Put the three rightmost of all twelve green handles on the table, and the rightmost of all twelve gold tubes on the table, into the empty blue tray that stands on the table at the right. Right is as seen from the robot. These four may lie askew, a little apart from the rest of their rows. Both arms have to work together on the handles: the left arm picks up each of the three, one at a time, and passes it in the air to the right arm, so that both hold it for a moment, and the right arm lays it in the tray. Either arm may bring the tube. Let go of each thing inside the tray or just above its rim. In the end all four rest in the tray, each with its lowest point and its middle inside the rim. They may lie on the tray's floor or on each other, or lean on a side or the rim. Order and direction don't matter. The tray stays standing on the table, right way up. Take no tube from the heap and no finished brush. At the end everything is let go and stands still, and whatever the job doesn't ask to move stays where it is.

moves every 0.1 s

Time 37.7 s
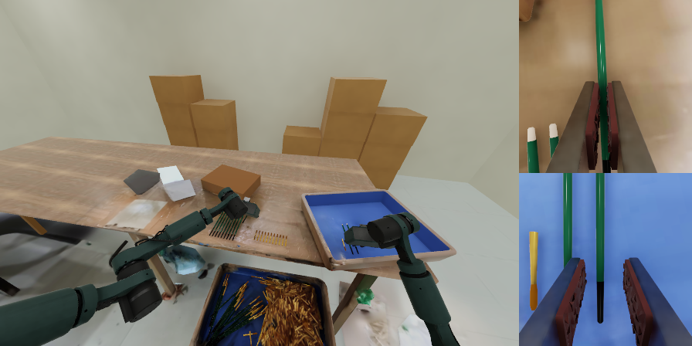C532 R596647353505591542599500487021e597632270 L486650397520584551593500463004e427599302 E500532

R492469503502499503500e511489520 L504477495501499497497
R484464505503498505500e513486522 L508470490502498494497
R474463508505497507530 L511472484502498492497
R464464510506497509530 L514473480502498490497
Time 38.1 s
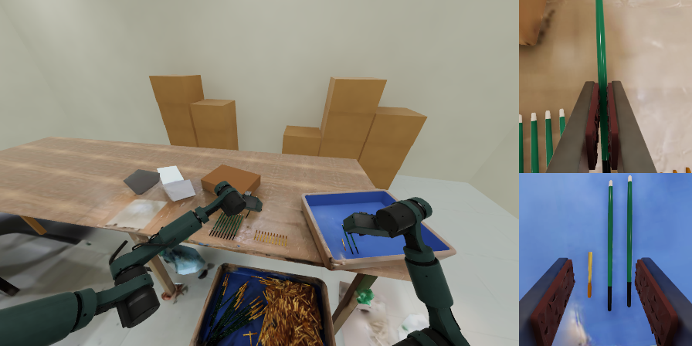C532 R588632356496588547599510490042e598627278 L491637392527580554593491465004e425603300 E500532

R458468511505497509516 L515474478502497490497
R457471512505497509500e489488515 L516475477503497490497
R457473511506497509500e491489512 L517475477503498490497
R458473511506497508500 L517474477502498490497
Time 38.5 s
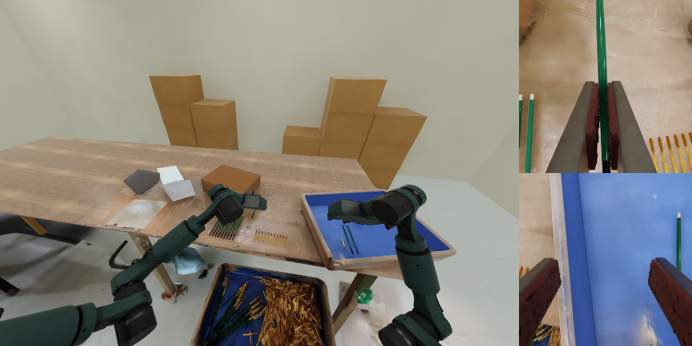C532 R569619360482583554597524495050e591622284 L497626383536572559593479469004e426610295 E500532

R457473511506497508500 L517474478502497490497
R456472511506497509500 L518474477503497490497
R456472511505497509500 L517474477503497490497
R457472511505497509500 L517473477503498490497
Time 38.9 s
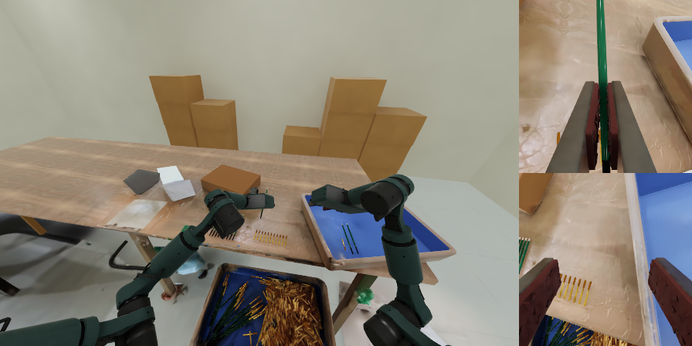C532 R550607365469574559593537502050e582618288 L505614373544564564590466472004e430614290 E500532

R457472511506497509500 L517474477502498490497
R457473511506497509500 L517474477502497490497
R457473511505497509500 L517473477503497490497
R456472511505497509500 L517473477503497490497
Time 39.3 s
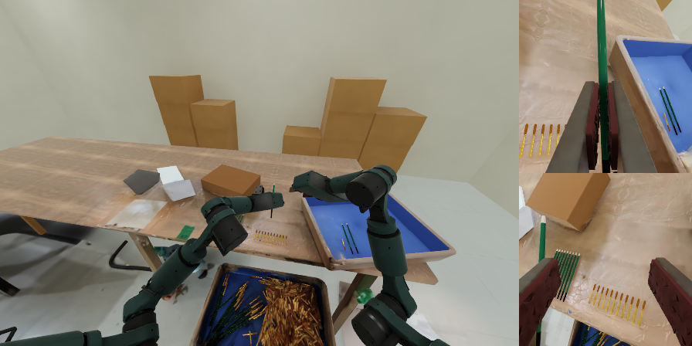C532 R532595370457564564587549510050e574613290 L512602363550554568585454474004e436617284 E500532

R461475509506497509500 L515476480502497490497e520506480
R465477508506498509500 L514478482503498490497e520507477
R477481505504498507500e486495498 L511478486502498492497
R489484503503498505500 L507476490501498494497
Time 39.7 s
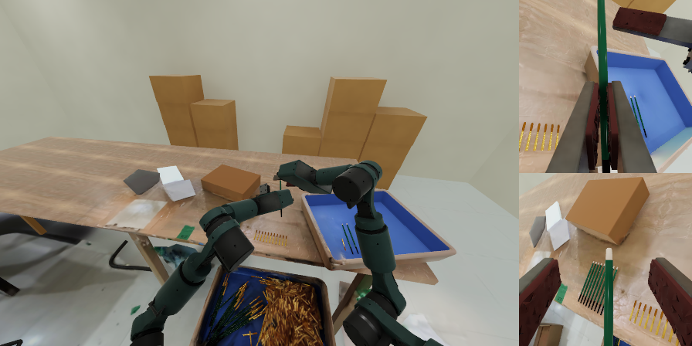C532 R519585373448554566580557517050e568610289 L518592356554544571579444475004e443618277 E500532

R496491502 L504485495501499497497
R499498500 L501496499
hold
hold
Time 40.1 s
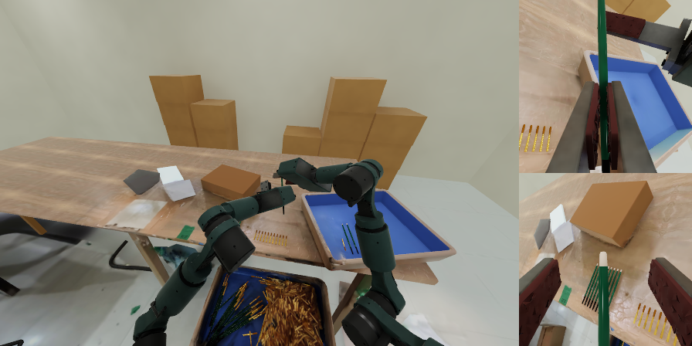C532 R518584373447552567579558517050e567610290 L518589355555543572578442475003e444617277 E500532

R500500500500500500460
R500500501500500500460
R500500500500500500464
R500500500500500500482
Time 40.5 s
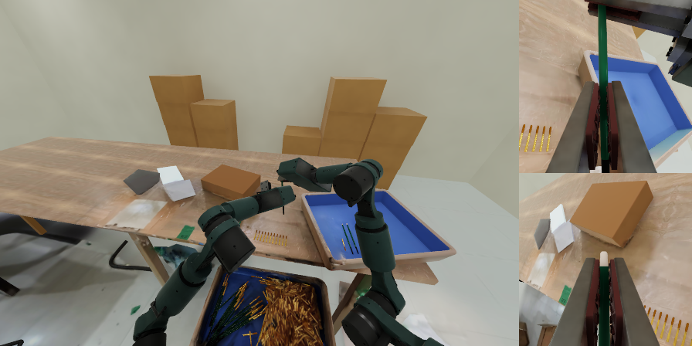C532 R518584373447552567579558517004e567610290 L518589355555543572578442475003e444617277 E500532

hold
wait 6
L500500500500500500514
L500500499500500500514
L498499497500500500507
